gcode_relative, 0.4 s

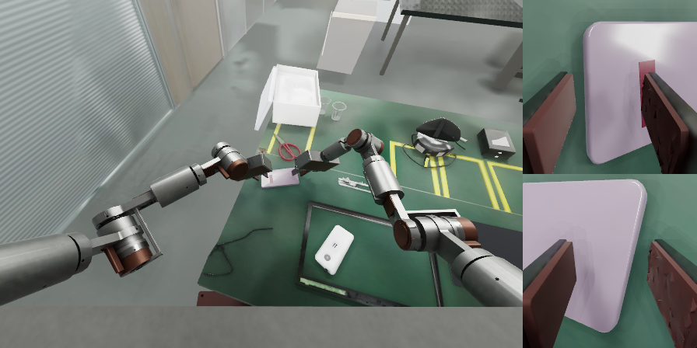R 662 -160 28, 20 49 -85, 27 -86 -44, 36. L 639 -5 31, 34 -41 -85, 0 -90 44, 35. Base. Camera 64 0 777, 62 0 -79, 0 -100 1

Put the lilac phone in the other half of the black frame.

T1 G91 G1 X0.7 Y0.8 Z-0.9 A0.0 B-0.1 C0.1 S34.0
T2 G91 G1 X0.4 Y-0.8 Z-3.2 A0.0 B0.1 C0.2 S34.2
